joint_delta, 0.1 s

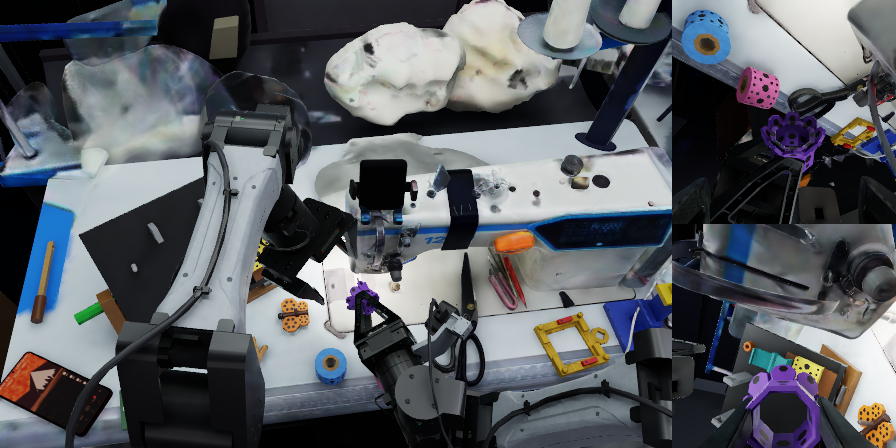R joints 70 79 16 55 56 77, 234 22 158, 97 23 -9, 0 -35 -94, 31. L joints -13 96 95 -91 27 -56, 258 68 210, -15 -43 -89, 70 -68 22, 71. Camera -95 109 820, 58 -7 -81, -13 -99 0

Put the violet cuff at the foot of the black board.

R507522519558499501485 L500500500500500500501
